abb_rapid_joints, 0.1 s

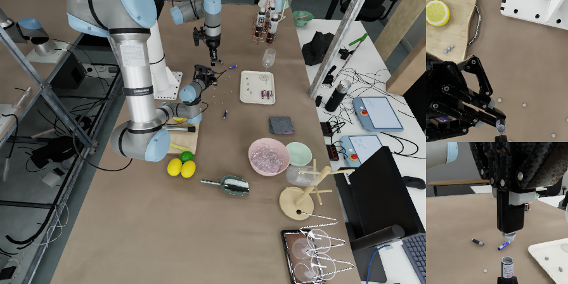R joints 19 -78 93 8 88 14, 348 -100 174, 34 88 -35, 93 -36 0, 12. L joints -24 -157 -95 -64 -106 -264, 353 -93 253, 0 0 -100, -20 98 0, 3. Camera 417 -1132 1011, -3 57 -82, 100 6 0
T_ROB_R: MoveAbsJ [18.9,-77.7,92.5,7.8,88.5,13.8], vmax, fine, tool0;
T_ROB_R: g_MoveTo 11.7;
T_ROB_L: MoveAbsJ [-24.3,-156.5,-94.5,-63.7,-106.1,-264.4], vmax, fine, tool0;
T_ROB_L: g_MoveTo 3.1;

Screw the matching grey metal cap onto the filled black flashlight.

T_ROB_R: g_MoveTo 0.3;
T_ROB_L: MoveAbsJ [-23.6,-155.0,-93.2,-66.5,-105.6,-264.9], vmax, fine, tool0;
T_ROB_L: g_MoveTo 0.3;
